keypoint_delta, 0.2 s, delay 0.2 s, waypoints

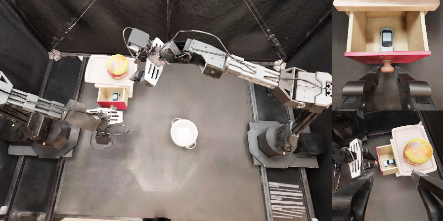R -98 553 364, -75 65 15, 19 0 98, 58. L -228 810 323, 3 86 51, 100 -2 -3, 24. Camera 871, 2 93 37, 100 -2 0

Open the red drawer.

R500501500500500496502499505 L498501474489501499503499497
